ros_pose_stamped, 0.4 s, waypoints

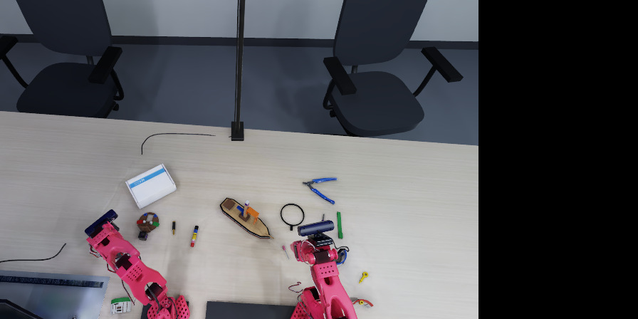R 158 -146 95, 46 11 -88, 23 -97 0, 18. L 126 366 20, -1 0 -100, 65 -76 -1, 14. Camera -105 24 878, 57 0 -82, 4 -100 3
right_pose: {position: {x: 0.1575, y: -0.1459, z: 0.0946}, orientation: {x: -0.963, y: -0.112, z: -0.242, w: 0.026}}
right_gripper: {position: 0.0184}
left_pose: {position: {x: 0.1257, y: 0.3663, z: 0.0195}, orientation: {x: -0.939, y: -0.344, z: 0.006, w: 0.004}}
left_gripper: {position: 0.0140}

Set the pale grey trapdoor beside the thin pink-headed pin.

right_pose: {position: {x: 0.1575, y: -0.1456, z: 0.0947}, orientation: {x: -0.963, y: -0.113, z: -0.242, w: 0.026}}
right_gripper: {position: 0.0181}
left_pose: {position: {x: 0.1249, y: 0.3660, z: 0.0195}, orientation: {x: -0.939, y: -0.343, z: 0.006, w: 0.004}}
left_gripper: {position: 0.0108}
